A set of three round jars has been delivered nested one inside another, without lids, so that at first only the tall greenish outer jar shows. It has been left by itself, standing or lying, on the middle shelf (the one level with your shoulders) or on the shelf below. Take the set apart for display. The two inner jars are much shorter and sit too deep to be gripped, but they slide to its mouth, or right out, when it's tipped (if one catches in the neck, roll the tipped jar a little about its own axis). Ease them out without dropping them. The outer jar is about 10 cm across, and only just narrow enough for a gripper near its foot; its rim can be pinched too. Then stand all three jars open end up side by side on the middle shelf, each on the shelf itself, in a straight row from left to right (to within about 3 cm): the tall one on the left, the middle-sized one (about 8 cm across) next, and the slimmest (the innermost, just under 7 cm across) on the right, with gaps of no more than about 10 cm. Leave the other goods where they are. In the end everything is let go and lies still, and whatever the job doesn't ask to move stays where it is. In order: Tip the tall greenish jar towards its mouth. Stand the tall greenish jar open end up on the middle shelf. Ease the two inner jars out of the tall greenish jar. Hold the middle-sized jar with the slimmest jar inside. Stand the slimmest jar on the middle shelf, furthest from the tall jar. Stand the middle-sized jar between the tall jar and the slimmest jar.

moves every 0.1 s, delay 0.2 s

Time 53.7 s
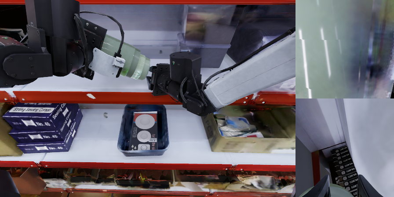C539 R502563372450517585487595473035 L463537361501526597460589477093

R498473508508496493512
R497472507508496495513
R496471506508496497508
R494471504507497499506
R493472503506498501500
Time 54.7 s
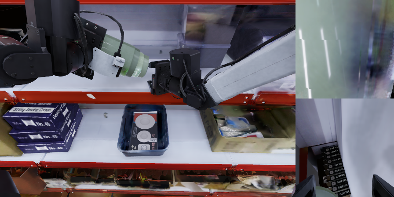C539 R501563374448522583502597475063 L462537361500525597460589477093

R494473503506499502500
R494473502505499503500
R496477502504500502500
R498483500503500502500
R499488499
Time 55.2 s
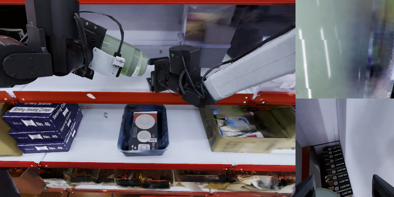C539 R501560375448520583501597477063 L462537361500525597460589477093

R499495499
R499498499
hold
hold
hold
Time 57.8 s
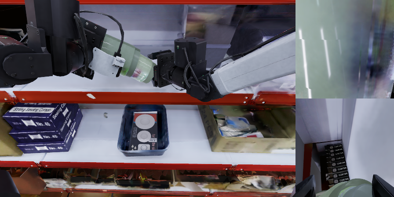C539 R503556375447519583506598481063 L463537361500525597460589477093

R500502500
hold
hold
hold
R501501500499501504500 L501501500
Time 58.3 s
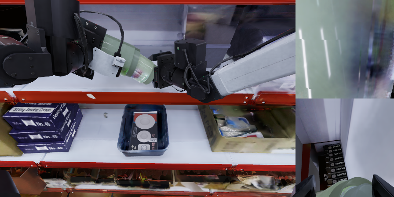C539 R503557375447520582507598481063 L463537361500525597460589477093

R502501500499501507500 L502502500
R503501501498502511500 L504504500
R503502501497502512500 L505506500
R501504501497502513500 L506508500
R501506501496502512500 L505510500
R500509501496501508500 L505511500
R499513502495501504500 L505512500
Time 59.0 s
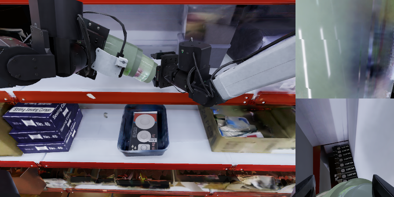C539 R505554375447512584493598482063 L465537361502524597460589478093

R498513502496500502500 L505513499
R498512502497500501500 L504514499
R498512502 L503514499
R498512502 L503513499
R498511501 L501511499
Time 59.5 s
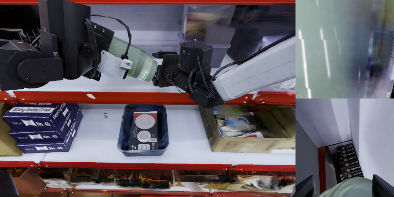C539 R505554375447511584488597480063 L467538361501524597460589479093

R498508501 L501509498
R499504500 L500508498
R499502500 L501508498
L501508498
L501508498
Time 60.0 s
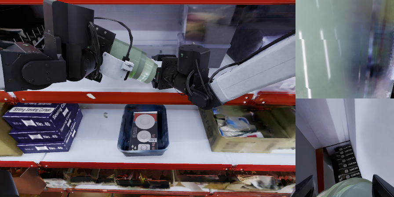C539 R505557375447513584488597478064 L467540361500524597459589478093

L500507499
L500505499
L500502500
hold
hold
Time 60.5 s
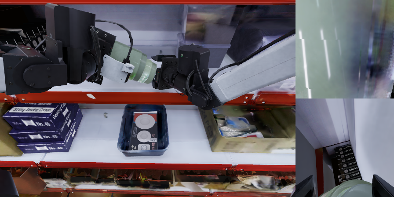C539 R505557375447513584488597478064 L468541361500525597460589477093

L498503500500500499490
L496504500500500497490
L494507500500500495490
L492507500501500493490
L491506499501500491490
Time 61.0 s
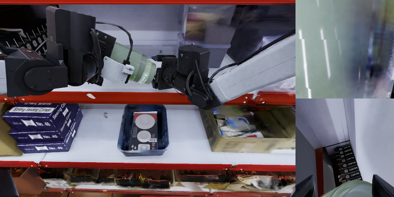C539 R505557375447513584488597478064 L468543361501525597462590477093

L489505499501500491490
L488503499502500489490
L488503499502500488490
L486505499502500487490
L486506499502499486490
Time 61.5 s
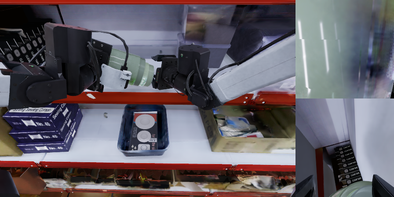C539 R505557375447513584488597478064 L466548360504525597470593477093

R502500499 L486507499503499486490
R505500498 L486508500503499485490
R508497490 L486507500502499486490
R512492483 L488505499501500487490
R512480472503502498535 L489500499503500487490
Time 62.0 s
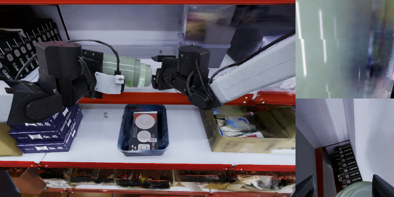C539 R505559374447514583489597476064 L462555360507522597488597479093

R510469464507503495535 L489496499504500486490
R507476470506503495515 L491494500503499489490
R501486472506505490500 L492488499504499490490
R498487473508507488500 L493482499506499491490
R499484477508507490500 L492482499505499493490
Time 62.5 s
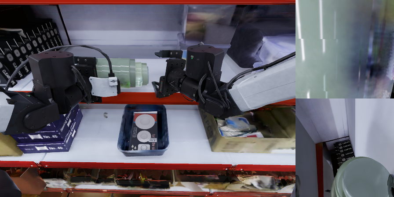C539 R507554364446514583492597479098 L460558359510520597500598479093

R498486485508508492500 L493486500504499495490
R496491490506508493500 L493490501503499497490
R492493490505506494500 L493492501502499498490
R493493493504506495500 L493493501
R494493497504506496500 L494492500
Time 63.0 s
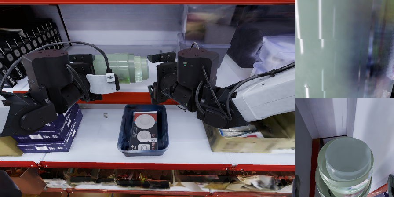C539 R502552354450513585501599485098 L459555359512517598506598483093

R494492499504505496500 L495494500
R493489500504505497500 L497496500
R493487500504504498500 L498499500
R493488499504504498500
R493490499503504498500
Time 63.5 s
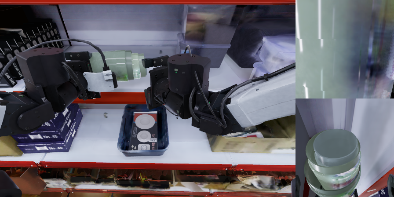C539 R498553351452514587506599487098 L458553359511515598508598484093

R494490500503503498500
R497489502503503499500
R499489503503503499500
R498489502503503499500
R498489502503502499500
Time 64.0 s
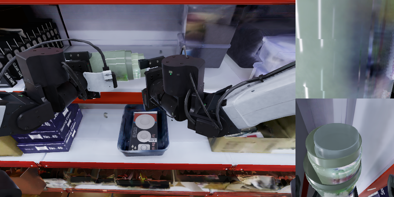C539 R497553350454514588507599488098 L458553359511515598508598484093

R498488502502502500500
R499491502
R500495501
R500497500
hold
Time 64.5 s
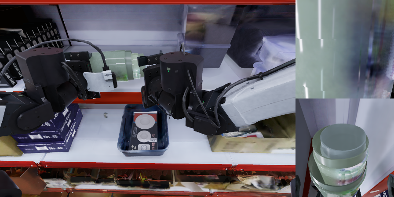C539 R496551351455512589507599490098 L458553359511515598508598484093

hold
hold
hold
R498499507
R496499515
R491502524
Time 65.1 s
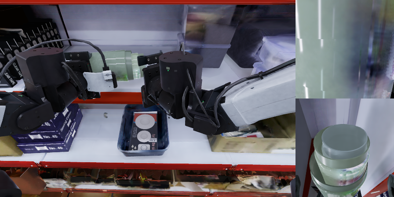C539 R496550351456512589507599490098 L458553359511515598508598484093

R490508531
R488509532
R487508529
R489506523500497500500
R491506519500497500500
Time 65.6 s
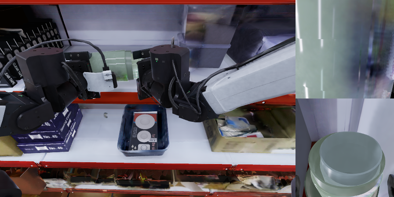C539 R492550360457512590507599490098 L458553359511515598508598484093

R495505512
R497504507
R498503504500497500460
R498503503500497500460
R497504503500497500460
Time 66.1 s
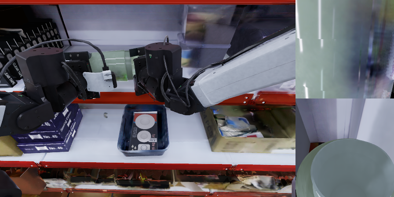C539 R490551365457512590507599490084 L457553359511515598508598484093

R498504503500497500460
R498504502500498500460
R502503502 L497500500
R507503501 L492501499
R515503501 L483501498
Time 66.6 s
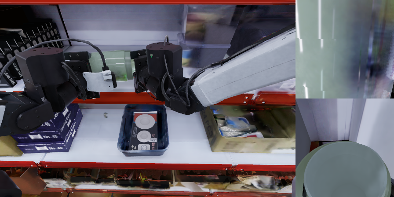C539 R489551366455511589506599491082 L457553359510515598508598484093

R523502502 L476502498
R530503501 L473504498
R534501500499503498490 L475503498500501499490
R530497494500502498490 L481501501500500492490
R526496489500502497490 L485501503500500485490
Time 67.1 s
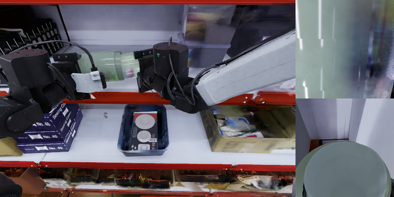C539 R494552367453511587506599491082 L447554359509515598509598484093

R520494486500502497490 L490504505498499479490
R516489486 L493509505496499476490
R512488490 L496511507496498474490
R510491492 L498513508495498473490
R509495493 L500515509494497472490
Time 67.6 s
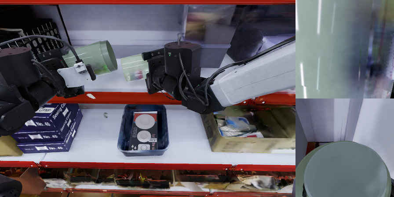C539 R499552365454514588511599490082 L442551360509510599530595487093

R509495493 L501514510494497472490
R508494493 L503512510495497472490
R508494493 L504509511496496472490
R507493495 L505507511496496471490
R506496498 L504506511496495471490
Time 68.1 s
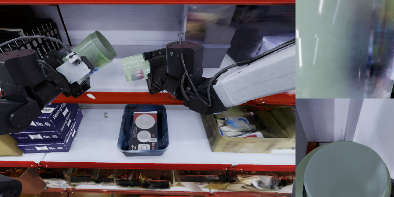C539 R500551364454514588511599490082 L443554364510510599563576486093

R504500500 L503503511497495471490
R502502500 L502501512498495471490
R501502500 L500501514498494472490
L500503514498494472490
L500506515498494472490
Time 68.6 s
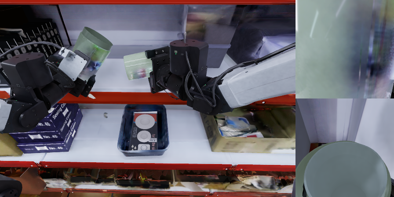C539 R501550364455513588510599491082 L444557366510511599584552486093

L501508515498494472490
L502510514498495475490
L502509512498495479490
L501509510498495483490
L501508510499496485490
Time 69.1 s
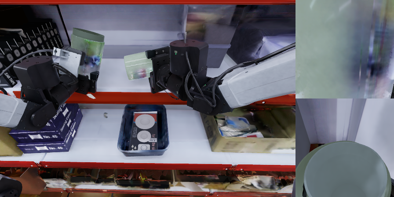C539 R502550364456513589510599491082 L445560369509509599597520489093

L500505508499496490490
L500507508498496492490
L501507508499496492490
L501508508499497492490
L500506507499497495490
